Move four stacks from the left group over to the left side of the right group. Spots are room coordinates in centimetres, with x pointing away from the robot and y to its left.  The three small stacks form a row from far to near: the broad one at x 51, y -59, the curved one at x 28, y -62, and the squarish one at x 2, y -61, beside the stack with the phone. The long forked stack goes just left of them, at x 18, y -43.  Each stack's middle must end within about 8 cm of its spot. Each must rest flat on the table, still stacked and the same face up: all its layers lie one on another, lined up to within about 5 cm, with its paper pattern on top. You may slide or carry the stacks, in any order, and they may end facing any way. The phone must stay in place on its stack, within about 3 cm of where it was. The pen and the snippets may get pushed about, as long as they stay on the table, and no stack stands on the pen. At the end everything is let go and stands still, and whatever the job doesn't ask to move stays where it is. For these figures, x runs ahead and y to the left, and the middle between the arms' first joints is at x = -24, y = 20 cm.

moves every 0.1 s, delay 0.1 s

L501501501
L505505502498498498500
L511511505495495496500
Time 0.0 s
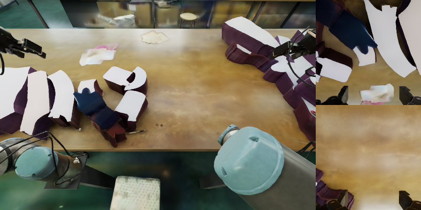C554 R630587369502586551400502500088 L366588372501587550400500502088

L519519509491492493500
L527527511487489490500
L535534514483485487500
L541541515480481486500
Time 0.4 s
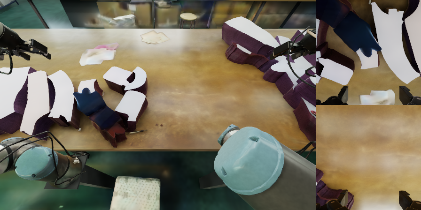C554 R630587369502586551400502500088 L370592374503590544400505496088

L547548515476477485500
L552554514473473485500
L556559512470470486500
L559562510467466488500
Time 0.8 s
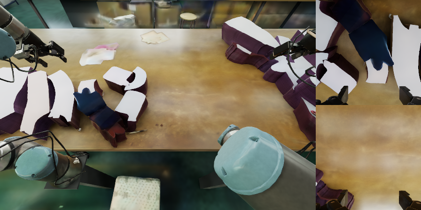C554 R630587369502586551400502500088 L381603377508596527404515477088

L561565507465464490500
L562566504463461493500
L562566500462460496500
L562566497462459499500
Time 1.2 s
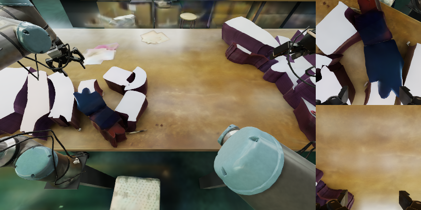C554 R630587369502586551400502500088 L397620379513599498419510442088

L560565494462458503500
L557563492462459506500
L554560490463460509500
L550556489465462511500
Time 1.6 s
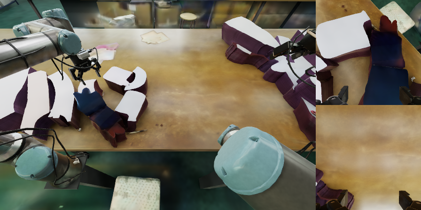C554 R630587369502586551400502500088 L410634378516596475440489421088

L546551488467465512500
L541546488470469513500
L536541489473472513500
L531535490477477512500
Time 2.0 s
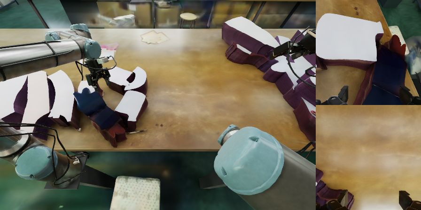C554 R630587369502586551400502500088 L421647375517587454467461414088

L524528492482481510500
L518520494487487508500
L511512496492492505500
L507507498495495503500
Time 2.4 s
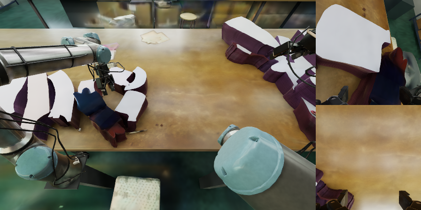C554 R630587369502586551400502500088 L427654373518581444486446417088

L504503499497498501500
L502502500
hold
hold
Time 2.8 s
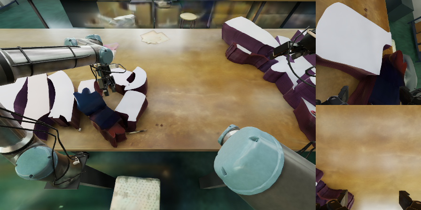C554 R630587369502586551400502500088 L428655373519579442489443419088

hold
hold
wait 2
L500506500500500500460
L500512500500500501460
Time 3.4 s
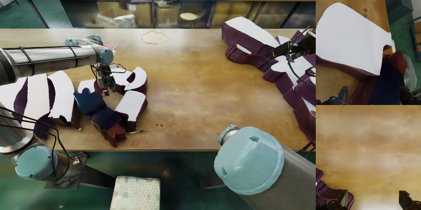C554 R630587369502586551400502500088 L428655373519579441489442419088

L501517500500500501460
L500522499
L501524499500500501460
L501525498500501500460
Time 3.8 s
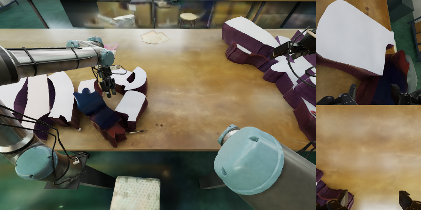C554 R630587369502586551400502500088 L428659373518579441489442419056

L501521498500501500460
L501522499500501500460
L500522499500500500460
L500523499500500500469
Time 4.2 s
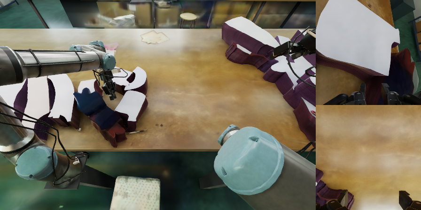C554 R630587369502586551400502500088 L429664373518579441489442419024

L500524499500500500484
L500525499500500500492
L500522499500500500495
L500523499
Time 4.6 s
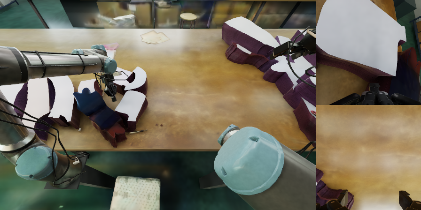C554 R630587369502586551400502500088 L429669373518579441489442419001

L500523499
L500524499
L500525499
L500525499
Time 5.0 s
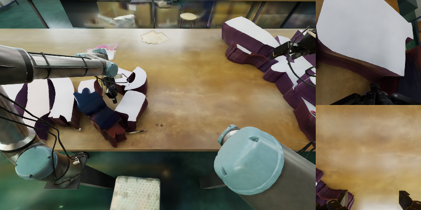C554 R630587369502586551400502500088 L429676373518579441489442419000

L500522499
L500522499
L500523499
L500524499
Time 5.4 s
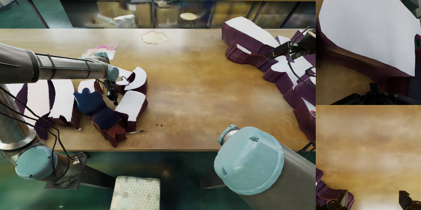C554 R630587369502586551400502500088 L429680373518579441489442419000

L500525499
L500525499
L500522499
L504516495503500498500
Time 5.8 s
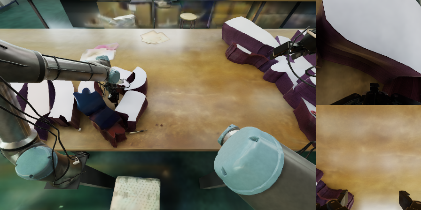C554 R630587369502586551400502500088 L429686373518579441489442419000

L508511491505500495500
L513506487508500493500
L515503485509500492500
L518500486510501491500
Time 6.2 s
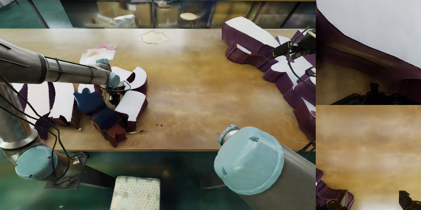C554 R630587369502586551400502500088 L430689371521580444487446417000

L520500488510501490500
L522499490511501490500
L523499492510501490500
L523499492510501490500
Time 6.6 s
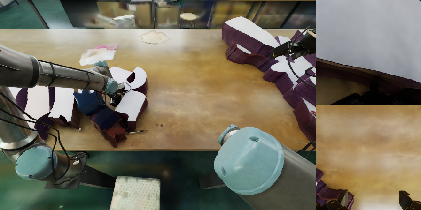C554 R630587369502586551400502500088 L435690368527583451482454413000

L524499492510501491500
L525499492511500491500
L525499492511500491500
L519499494509500493500
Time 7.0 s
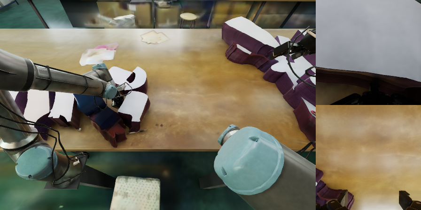C554 R630587369502586551400502500088 L440690367533584458479463410000

L519499497509500495500
L520500499509500496500
L522500501510500497500
L524500503511501497500
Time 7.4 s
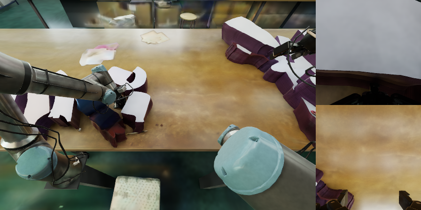C554 R630587369502586551400502500088 L445690366538585464477471407000

L523500503511501497500
L523500505511501497500
L523500506512500497500
L523500507512500497500
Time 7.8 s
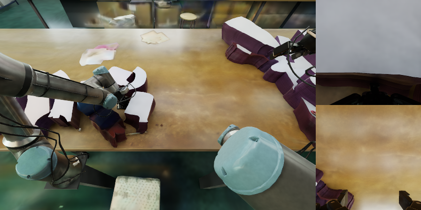C554 R630587369502586551400502500088 L450690367539587472476480405000

L523501508512500497500
L521501508511500497500
L503481505508500498500
L486461502505500499500
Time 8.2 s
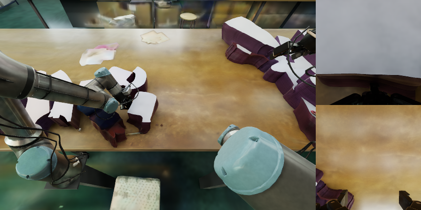C554 R630587369502586551400502500088 L456690369542589480475490404000

L480438500503500499500
L479421500
L483411499501500500540
L489429500501500500540
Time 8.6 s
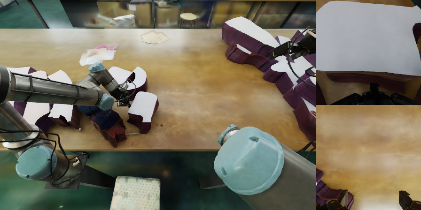C554 R630587369502586551400502500088 L452678369542589483475493403000

L491426499500500500540
L493447499500500500540
L495463499500500500540
L497478499500500500533
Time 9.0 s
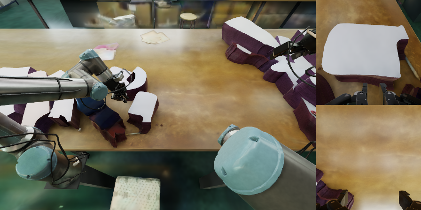C554 R630587369502586551400502500088 L450660369542589483475493403039

L499488500500500500518
L499494500501500500516
L500496500501500500512
L500498500
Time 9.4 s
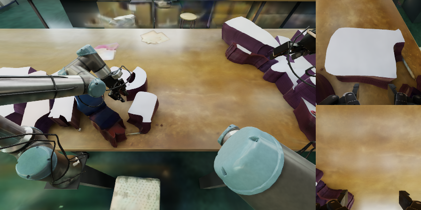C554 R630587369502586551400502500088 L450657369542589483475493403055

hold
hold
hold
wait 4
L501500502
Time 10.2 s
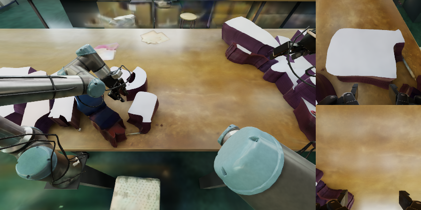C554 R630587369502586551400502500088 L450657369542589484475494403057

L503498509500501500500
L507495519500503499500
L512490532501505499500
L517487545501508498500
L521485558502510498500
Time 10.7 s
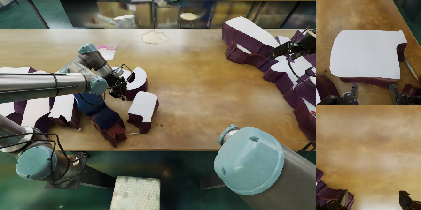C554 R630587369502586551400502500088 L452655374542589483472495404057

L523484570503512498500
L524484581503514497500
L523486590503516496500
L521488597503517496500
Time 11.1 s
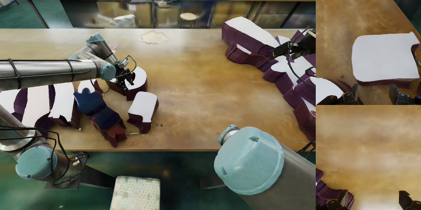C554 R630587369502586551400502500088 L457652388542589481464497407057

L518492602504518495500
L513496604504518494500
L508500605504519494500
L503505603504519493500
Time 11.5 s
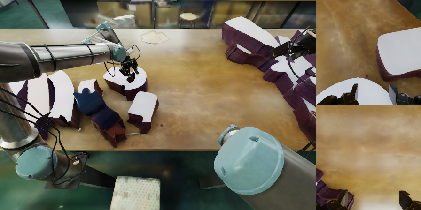C554 R630587369502586551400502500088 L462650412542588477450501413057

L497509600504519493500
L492514595504518492500
L487517588505517492500
L483520580505516492500
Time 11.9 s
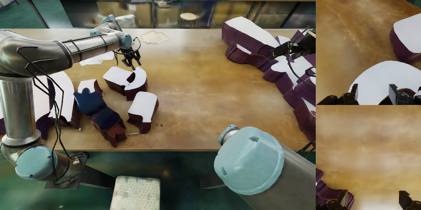C554 R630587369502586551400502500088 L463652439544586473436508423057

L480521571504515493500
L478521562504513493500
L478521552503512494500
L480519542503510494500
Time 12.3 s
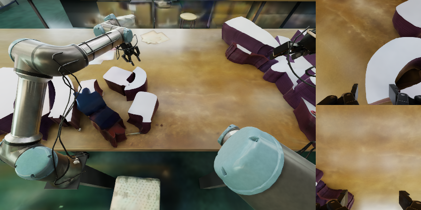C554 R630587369502586551400502500088 L459656454545584470429514431057

L482516532502508495500
L486512523502506496500
L490508514501503498500
L494504508
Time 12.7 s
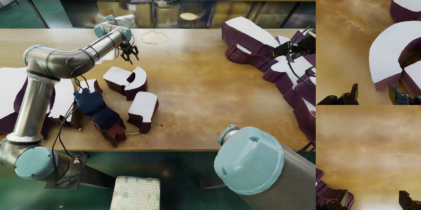C554 R630587369502586551400502500088 L455661463547583469425519437057

L496502505
L498501503
L498501502
hold
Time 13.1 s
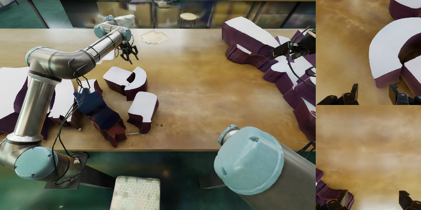C554 R630587369502586551400502500088 L454661464547583469424519437057

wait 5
R499501501
R497503502499497499500
R493506505497494498500
R488511509495489496500
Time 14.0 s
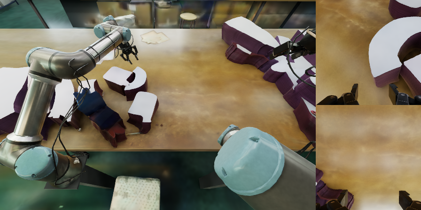C554 R630588369502586551400502500088 L454662464547583469424519437057

R482516513493484494500
R475520517492479492500
R468525521490475490500
R460529524489470488500
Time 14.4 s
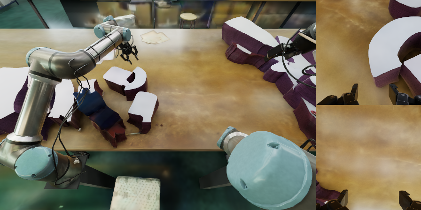C554 R625592372499589545401506485088 L454662464547583469424519437057

R452534527488466486500
R443538529487462484500
R433542529487459482500
R423546529487455480500
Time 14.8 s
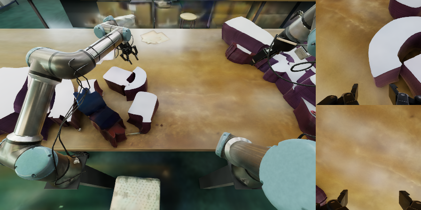C554 R615599378498593536409513461088 L454662464547583469424519437057

R412549527487452478500
R402552523488450476500
R392555518489447474500
R383557510491446473500
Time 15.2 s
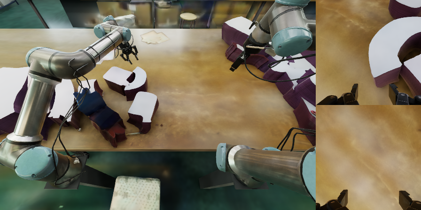C554 R595611385503597526434521428088 L454662464547583469424519437057

R407544505493458479500
R402544498495457478500
R395546489496456477500
R382550480497451475500
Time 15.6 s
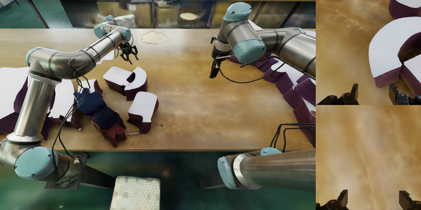C554 R568624387514597522477525406088 L454661464547583469424519437057

R404540481498461480500
R398543471499458479500
R394544461500457478500
R384548448502453475500
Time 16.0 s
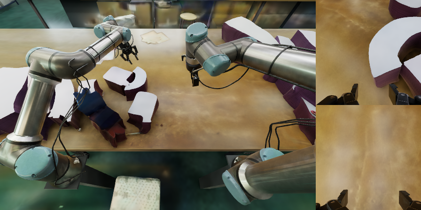C554 R546633382522594526512524404088 L454661464547583469424519437057

R408539456502462480500
R406540446503461480500
R407540438504461480500
R404542426505458479500
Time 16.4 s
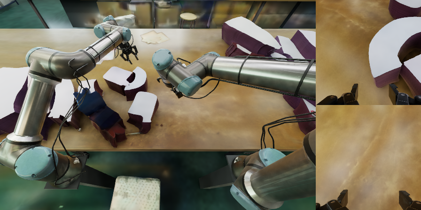C554 R521644371528589536548519414088 L454661464547583469424519437057

R424533439505467483500
R427533433506467484500
R432533430507468484500
R433533424507467484500
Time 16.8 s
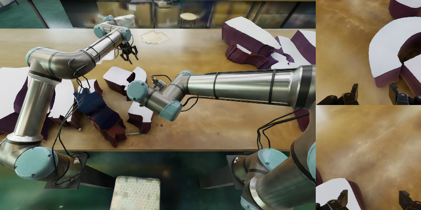C554 R501653356529583548574513434088 L454661464547583469424519437057

R437533421507468484500
R444530424507470486500
R454526432507475488500
R464521444506480491500
